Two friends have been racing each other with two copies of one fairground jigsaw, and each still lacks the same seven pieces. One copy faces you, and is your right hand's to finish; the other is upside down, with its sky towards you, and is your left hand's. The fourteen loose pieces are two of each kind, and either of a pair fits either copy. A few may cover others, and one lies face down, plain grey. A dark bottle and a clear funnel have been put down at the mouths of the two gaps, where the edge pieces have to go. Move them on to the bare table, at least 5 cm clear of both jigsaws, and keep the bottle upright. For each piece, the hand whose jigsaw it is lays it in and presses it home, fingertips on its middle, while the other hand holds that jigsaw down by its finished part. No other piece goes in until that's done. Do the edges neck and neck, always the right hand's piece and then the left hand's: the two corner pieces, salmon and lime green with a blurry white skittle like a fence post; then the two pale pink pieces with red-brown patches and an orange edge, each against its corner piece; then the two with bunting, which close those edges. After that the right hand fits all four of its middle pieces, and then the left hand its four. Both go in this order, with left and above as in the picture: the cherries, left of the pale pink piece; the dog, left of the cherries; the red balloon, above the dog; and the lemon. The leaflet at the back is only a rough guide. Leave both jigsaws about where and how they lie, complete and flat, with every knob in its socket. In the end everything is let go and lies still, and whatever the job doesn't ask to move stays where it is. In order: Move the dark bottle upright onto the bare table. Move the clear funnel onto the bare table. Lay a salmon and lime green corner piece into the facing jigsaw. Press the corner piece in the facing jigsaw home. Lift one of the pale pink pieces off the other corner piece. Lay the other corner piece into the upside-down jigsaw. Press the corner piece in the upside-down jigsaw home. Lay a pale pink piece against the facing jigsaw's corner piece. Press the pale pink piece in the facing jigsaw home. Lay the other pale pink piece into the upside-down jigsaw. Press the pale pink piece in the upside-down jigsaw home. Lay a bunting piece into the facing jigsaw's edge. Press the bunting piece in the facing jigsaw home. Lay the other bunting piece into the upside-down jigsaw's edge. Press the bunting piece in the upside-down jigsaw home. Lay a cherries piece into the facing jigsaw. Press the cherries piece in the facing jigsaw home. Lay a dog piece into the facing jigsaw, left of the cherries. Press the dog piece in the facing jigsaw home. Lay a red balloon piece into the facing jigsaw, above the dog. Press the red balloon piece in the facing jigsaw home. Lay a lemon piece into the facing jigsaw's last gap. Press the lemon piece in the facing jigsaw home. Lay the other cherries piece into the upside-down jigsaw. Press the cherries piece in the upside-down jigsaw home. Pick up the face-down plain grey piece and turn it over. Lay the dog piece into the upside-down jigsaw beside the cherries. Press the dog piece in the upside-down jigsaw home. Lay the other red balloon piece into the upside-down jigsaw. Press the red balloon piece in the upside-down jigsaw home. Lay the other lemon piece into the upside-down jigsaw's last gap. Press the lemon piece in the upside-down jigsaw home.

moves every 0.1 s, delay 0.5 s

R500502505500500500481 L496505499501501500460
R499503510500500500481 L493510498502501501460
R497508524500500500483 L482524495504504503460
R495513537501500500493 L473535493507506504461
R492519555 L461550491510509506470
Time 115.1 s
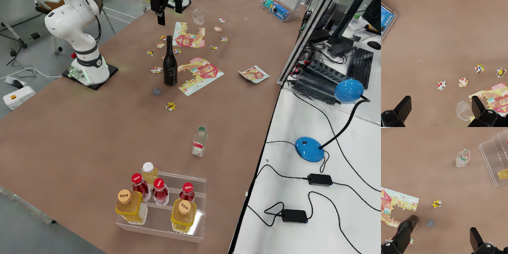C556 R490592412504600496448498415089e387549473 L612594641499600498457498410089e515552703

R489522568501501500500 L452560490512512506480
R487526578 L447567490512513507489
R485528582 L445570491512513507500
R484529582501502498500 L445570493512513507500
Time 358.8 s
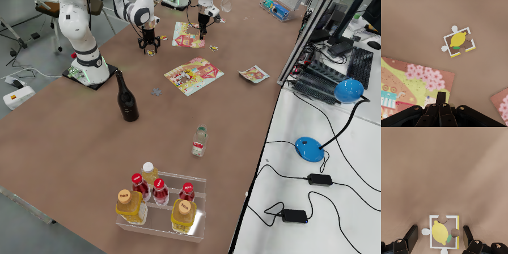C556 R447721544499600499596501527070e412558496 L531704569500600501520501402000e505569662

R500500500500501500495
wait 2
R500500499500500501495
R500500499500500501495
hold
R497499497e498498498
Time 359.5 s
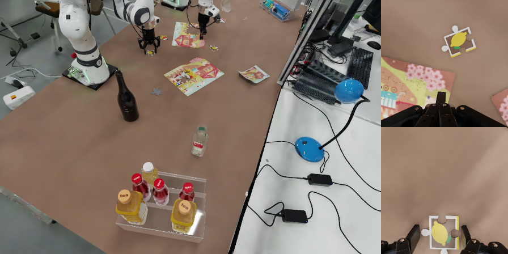C556 R447721545499600500596501527065e411558496 L531704569500600501520501402000e505569662

R497499497500500501495
R497499497500500501495
R497499497500500501488
R496497496500500501493
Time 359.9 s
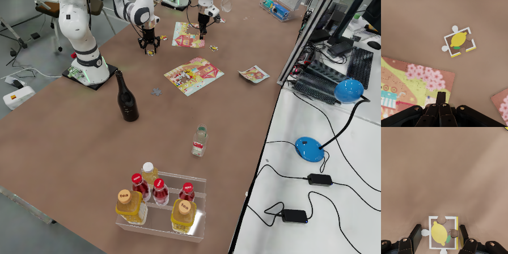C556 R447721545500600500596501527060e411558496 L531704569500600501520501402000e505569662

R496497496500500501493
R496497496500500501493
R496497496
R496497496
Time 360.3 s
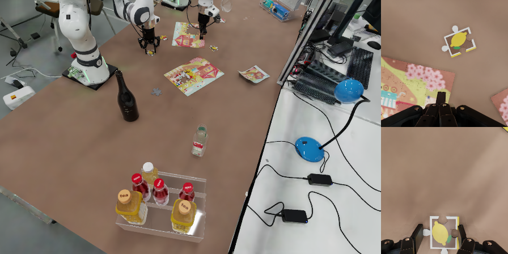C556 R447720545500600500596500527055e411558496 L531704569500600501520501402000e505569662

R496497496
R497497496
R498497496
R499497497
R501498498
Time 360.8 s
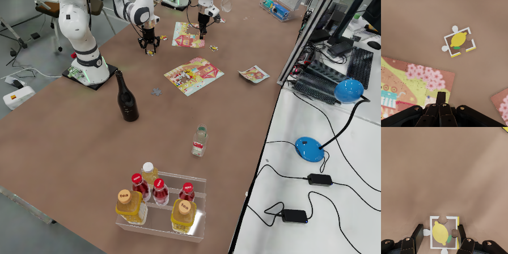C556 R447720545499600500596500527055e411558496 L531704569500600501520501402000e505569662

R501498499
hold
hold
hold
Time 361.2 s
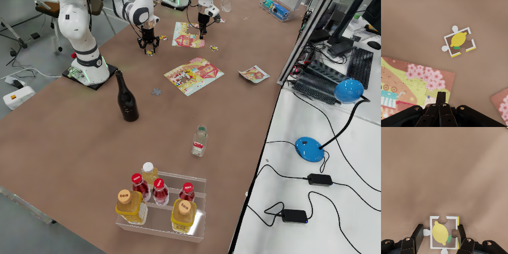C556 R446720544499600500596501527055e410557496 L531704569500600501520501402000e505569662

hold
hold
hold
R501498501500500500460 L500501496500501500500
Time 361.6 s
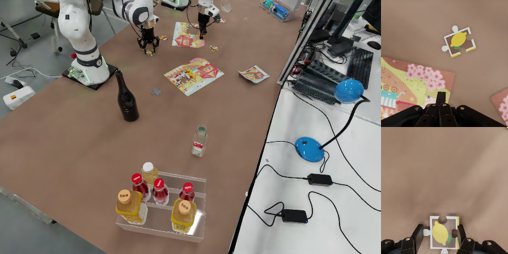C556 R446719544499600500596501527055e409557495 L531704569500600501520501402000e505569662

R501496501 L500502491500503500500
R501491501 L500504478500509500500
R501486501500501500490 L501506466500514500500
R509477493500507500490 L503512448500521500500
R516470484499512499490 L504517435501527500500
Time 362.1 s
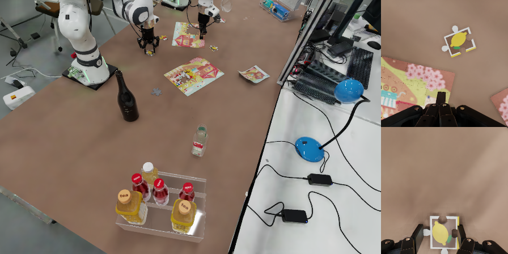C556 R446719544499600500596501527055e409557495 L531704569500600501520501402000e505569662

R532472467499518499490 L505523425501530500500
R543476454499523498490 L505526420501531500500
R551485444499526498490 L506529426500528500500
R554492441500528499490 L506529434500524501500
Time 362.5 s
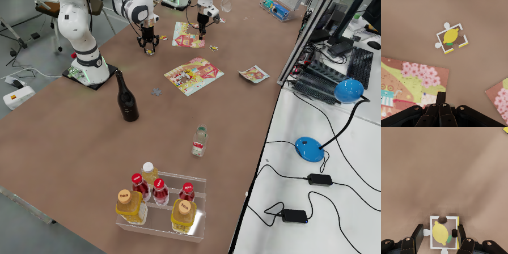C556 R446717545498600500597502526055e407556495 L530703565500600501513501401000e506571660

R555498441500529500490 L506529451500517501500
R556501445500530500490 L505526465500511501500
R558502448500531501490 L504524477500507500500
R559505449500531501490 L503521485500505500500
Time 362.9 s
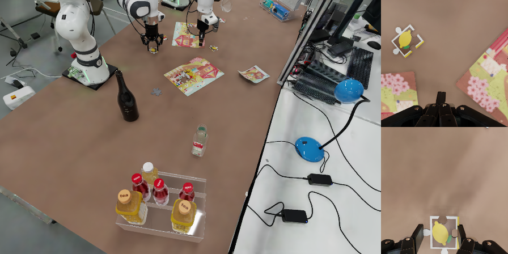C556 R455709536498600500600502507055e400553491 L529705548501600502486502401000e508582651

R561508448500530501490 L502518489500504500500
R562510446500530501490 L501516492500504500500
R561513445500530502490 L500514493500504500500
R561516445499530502490 L500514494500504500500
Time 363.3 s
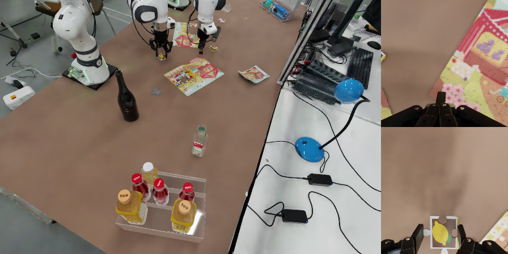C556 R470707517500600500598500478055e401552486 L530710536501600502472502404000e510594643

R554523452499526502490 L500515494500504500500
R548529458499523502490 L500515494500504500500
R532533473498515502490 L500515494499504500500
R520534484498509502490 L500514494499504500500
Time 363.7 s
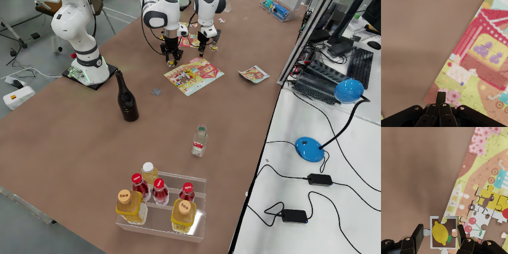C556 R487705501500600501586500450055e408555482 L531713534501600502472502404000e510598641

R511530492498505502490 L500513494499504500500
R508526495498503501490 L500512493499504500500
R508521495497502500490 L500512493499504500500
R508519494497501499490 L500512493499504500500
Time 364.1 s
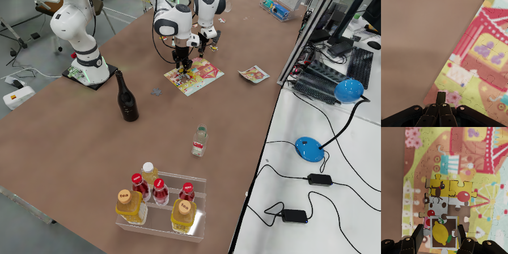C556 R501708487500600503571501429055e417559477 L531715534501600502472502404000e510599641

R508517494497501499490 L500512493499504500500
R508517494497501498490 L500512493499503500500
R508516494497501498490 L500509494
R508516494497501499490 L500506495
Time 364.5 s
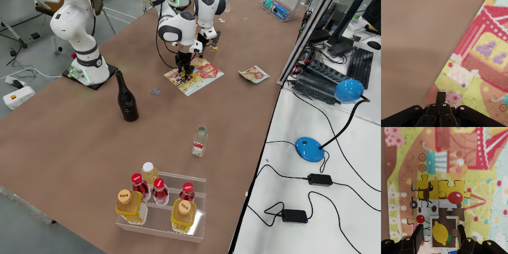C556 R503714486498600503567504426055e423563476 L531715534501600503472503404000e510600641

R507515494498501499490 L500503496
R507514494498501499490 L500502497
R507513494497501499490 L500503498
R507513494497501499490 L500503499
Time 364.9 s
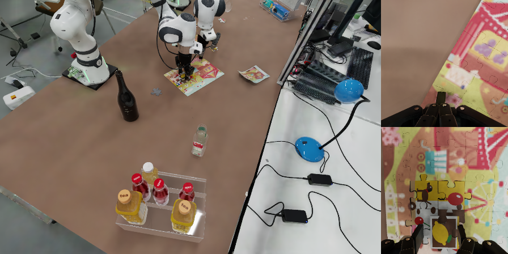C556 R503715486498600503567504426055e425563476 L531718534501600503469503405000e510602640

R507513494497501499490 L500505499
R506512495 L500507500
R504509497 L499508501
R503504499 L499510501
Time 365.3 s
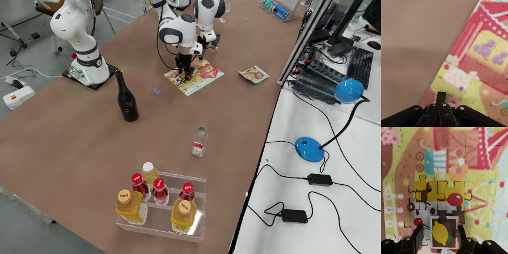C556 R503716486498600503567504426055e426564476 L531719533501600503469503405000e510603640

L499512502
L499513503
L499513503
R498499499 L499513503
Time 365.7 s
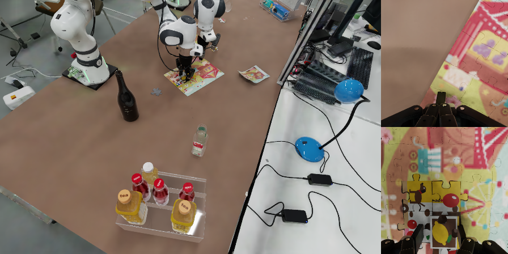C556 R504719484498600501567502426055e427565476 L531719533501600503469503405000e510603640

R498499499 L499513503
R498499500 L499513503
R498499500 L499513503
R498499500 L499513503
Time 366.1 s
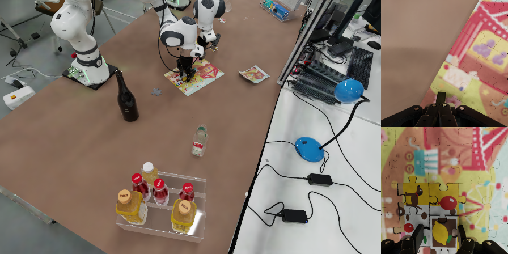C556 R505719484499600500567501425055e429566476 L531719533501600503469503405000e510603640

R498499500 L499513503
R498499500 L499513503
R498499500 L499513503
R498499500 L499513503
R498499500 L499513503
R497501499500500500460 L499513503
R497501499501500500460 L499513503
R497502499501501500468 L499513503
R498503498501501500478 L499513503
R499502498501501500487 L499513503
R500502498 L499513503
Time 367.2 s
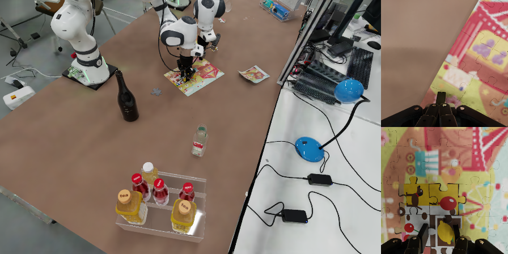C556 R506719484499600500567501426036e428566476 L531719533501600502469502405000e510603640

R502501500 L499513503
R502501502 L499513503
R502501503 L499513503
R502500503 L499513503
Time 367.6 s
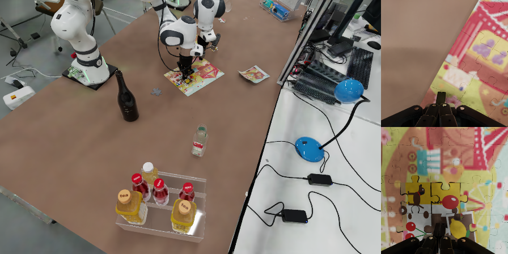C556 R505719484499600500567501426001e428566476 L531719533501600502469502405000e510603640

R502500503 L499513503
R501500503 L499513503
R501500502 L499513503
L499513503
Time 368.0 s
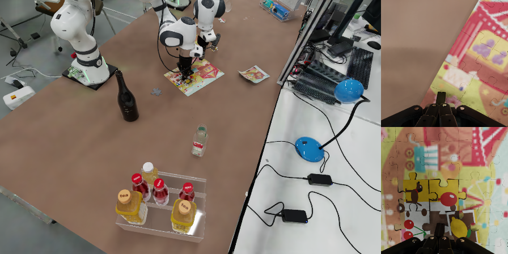C556 R504719483499600500566501425000e428566476 L531719533501600502469502405000e510603640

L499513503
L499513503
L499513503
R501498500 L499513503
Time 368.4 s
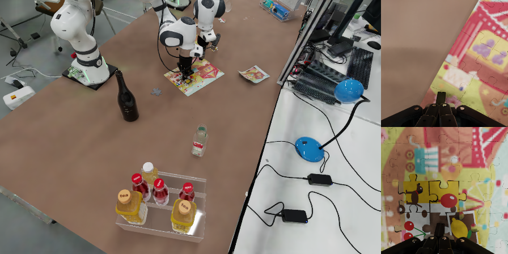C556 R505719484499600501566501425000e428566476 L531719533501600502469502405000e510603640

R501495500 L499513503
R501491499 L499513503
R501487499499502500500 L499513503
R502486497499512500540 L499513503
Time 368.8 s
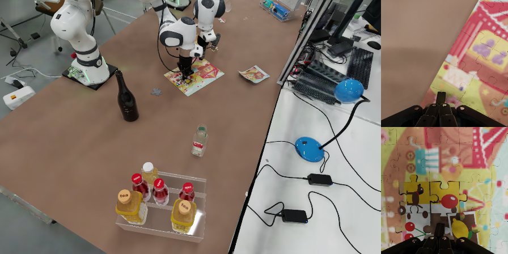C556 R505719484499600501566501425000e428566475 L531719533501600502469502405000e510603640

R501486496499521501540 L499513503
R501486494499534501540 L499513503
R502488492498542502540 L499513503
R502489492498547502540 L499513503
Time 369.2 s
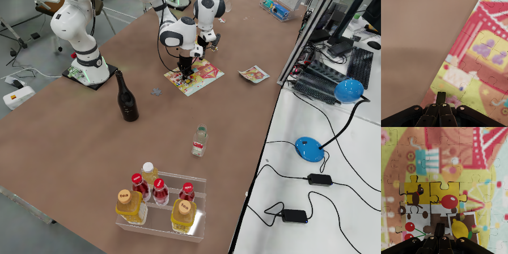C556 R505719484499600501566501425000e428566475 L531719533501600502469502405000e510603640

R503490493498549502540 L499513503
R503491493499550502540 L499513503
R503491493499551502532 L499513503
R503492493499551502523 L499513503
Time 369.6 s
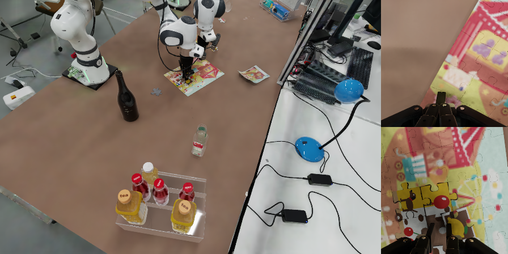C556 R506717483500600502548502412024e427565476 L531719533501600502469502405000e510603640

R503493493499551502513 L499513503
R503494495499546502505 L499513503
R503495496499541502500 L499513503
R502497497499530503500 L499513503
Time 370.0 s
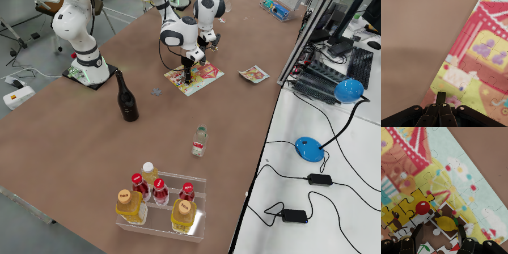C556 R508717481501600502501502400060e427565478 L531719533501600502469502405000e510603640

R502499497499522503500 L499513503
R501503498499513503500 L499513503
R500506499499508502500 L499513503
R499507500499505502500 L499513503
